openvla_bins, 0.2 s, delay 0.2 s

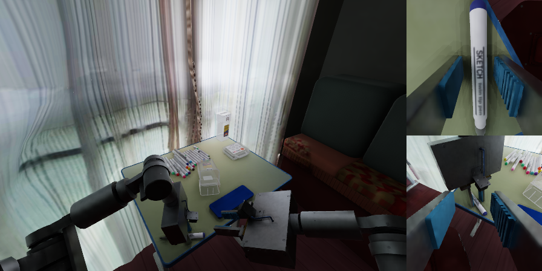R 52 219 442, -75 28 60, 45 -45 77, 37. L -51 320 571, 22 83 51, 7 51 -86, 30. Base. Camera 580, 0 -87 -50

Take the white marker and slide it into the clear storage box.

128 128 128 128 128 128 125 128 128 128 128 128 128 11 128 128 128
